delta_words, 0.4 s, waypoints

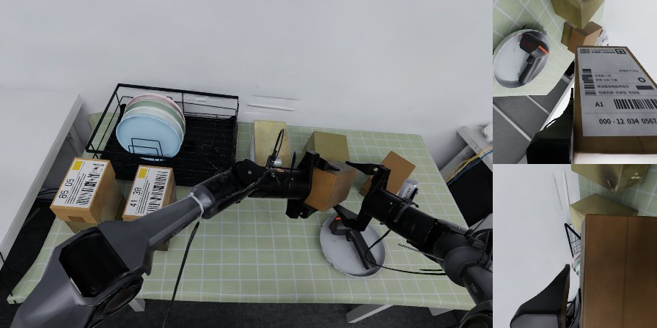R 276 525 362, -47 41 78, -17 82 -54, 99. L 229 517 352, 89 37 26, 17 -81 56, 79. Camera 765, 8 79 61, 99 -11 0

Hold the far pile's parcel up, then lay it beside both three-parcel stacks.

R right 30 up 6 near 43 ccw 6 tipright 8 open 1 L left 2 down 1 away 1 tipaway 1 close 40
